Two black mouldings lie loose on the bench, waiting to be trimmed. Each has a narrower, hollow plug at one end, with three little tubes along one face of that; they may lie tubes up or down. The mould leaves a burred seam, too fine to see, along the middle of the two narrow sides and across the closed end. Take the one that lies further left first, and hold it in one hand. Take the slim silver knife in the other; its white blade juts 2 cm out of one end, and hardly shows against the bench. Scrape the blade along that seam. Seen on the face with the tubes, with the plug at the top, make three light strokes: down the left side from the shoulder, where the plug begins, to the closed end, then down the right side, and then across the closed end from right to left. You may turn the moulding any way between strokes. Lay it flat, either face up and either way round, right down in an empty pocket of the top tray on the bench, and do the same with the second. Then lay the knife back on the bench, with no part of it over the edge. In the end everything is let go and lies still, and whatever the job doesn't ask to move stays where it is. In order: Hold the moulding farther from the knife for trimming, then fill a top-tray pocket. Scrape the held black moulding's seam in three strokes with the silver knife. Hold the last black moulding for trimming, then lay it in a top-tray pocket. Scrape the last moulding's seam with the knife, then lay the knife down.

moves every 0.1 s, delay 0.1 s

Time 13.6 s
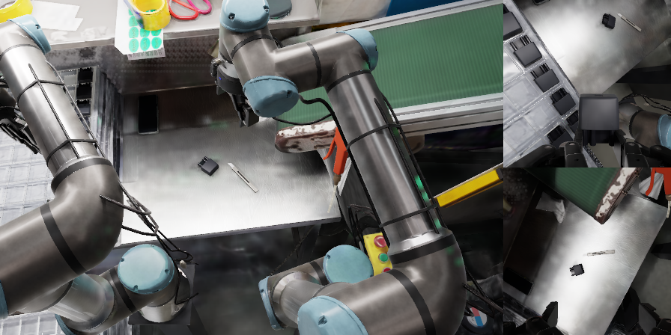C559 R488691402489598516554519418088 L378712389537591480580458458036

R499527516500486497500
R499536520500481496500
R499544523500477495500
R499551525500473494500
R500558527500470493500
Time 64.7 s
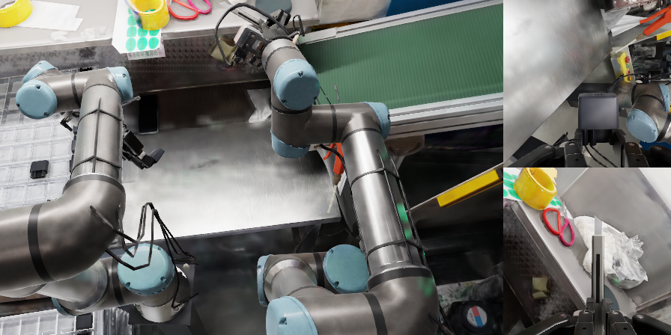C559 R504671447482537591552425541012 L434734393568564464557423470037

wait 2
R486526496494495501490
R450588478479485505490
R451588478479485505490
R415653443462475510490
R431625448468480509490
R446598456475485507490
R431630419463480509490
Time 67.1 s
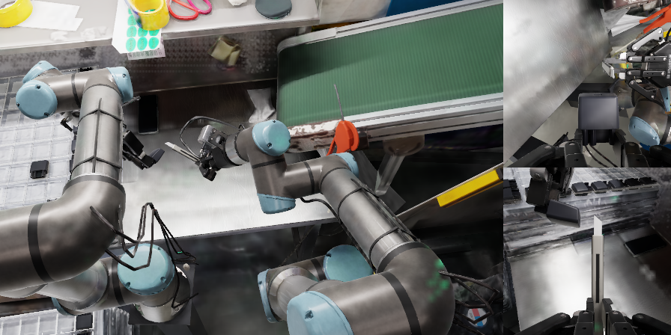C559 R464746403443576529531487594012 L434734393568564464557423470037

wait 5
R501505503499501497490
R503523506494501492490
R505549511489501483490
R508577513483500473490
R512602512479499464490
R517617509478497458490
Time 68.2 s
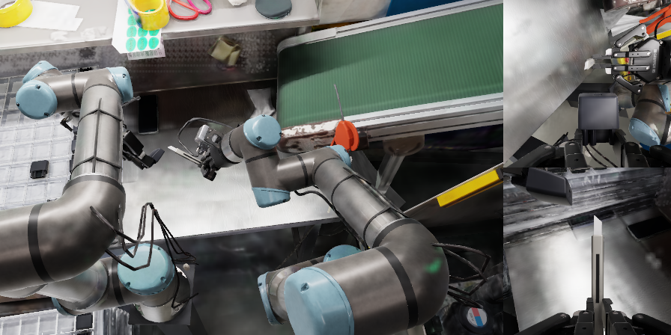C559 R466756406453585524531491595012 L434734393568564464557423470037

R520619503479495456490
R520609499482493459490
R517586496487493467490
R512558496491495477490
R507534497495497486490
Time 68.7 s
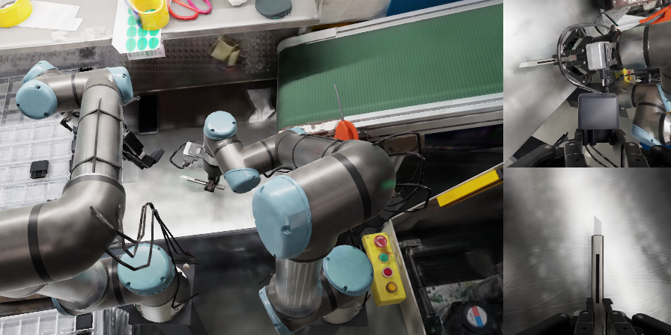C559 R471789407491600504524499597012 L434734393568564464557423470037

R504518498497498493490
R501508498499499497490
R500504498
R500502498
hold
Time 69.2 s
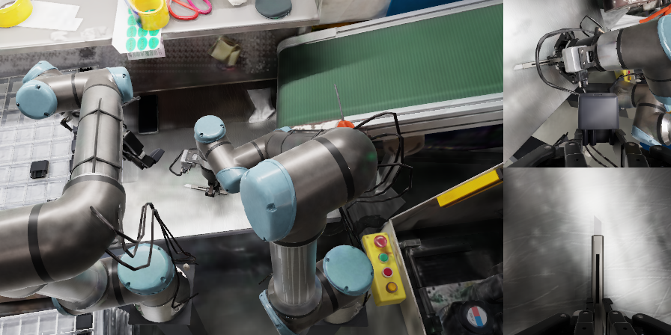C559 R472795407500600500522500598012 L434734393568564464557423470037

hold
hold
R500500500499500500515
R500500500500500500515
R500499500500500500515
R500499500500500500515
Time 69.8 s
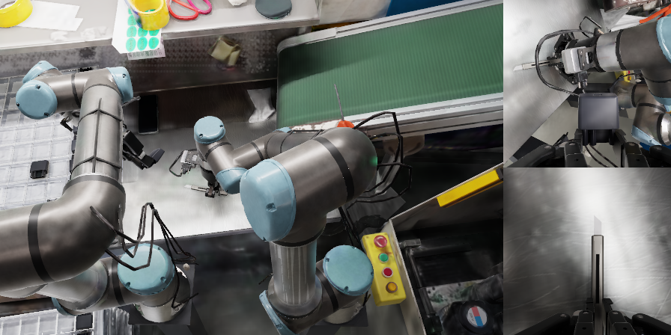C559 R472795407500600500522500598014 L434734393568564464557423470037

R500499501500500500512
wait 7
R500501500
R500502499
R500503499
R500504499
R500506499
R500505499
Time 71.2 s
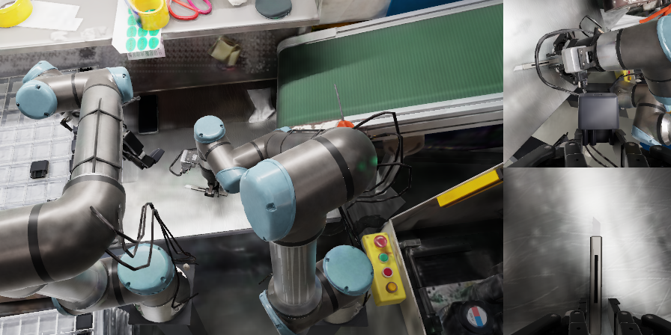C559 R472795407500600500522500598027 L434734393568564464557423470037

R500504499
R500503499
R500502499
R500502498
R500501498
R500501499
hold
R500501500
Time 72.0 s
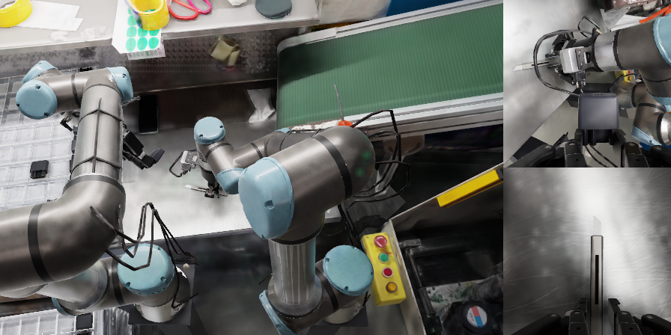C559 R472796407500600500522500598027 L434734393568564464557423470037

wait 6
R501500499
hold
hold
R501500499499500500473
R501500499499500500473
R501500499499500500473
hold
R501498500500500500483
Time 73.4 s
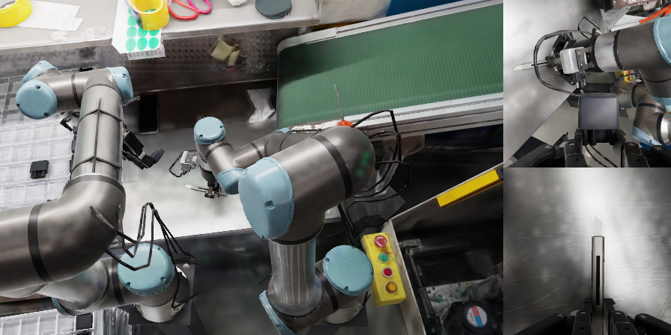C559 R472796407500600500522500598015 L434734393568564464557423470037

R501498500500500500488
R501498500500500500488
R501498501500500500488
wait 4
R501490501
R503481501501500502490
R503464501505501509490
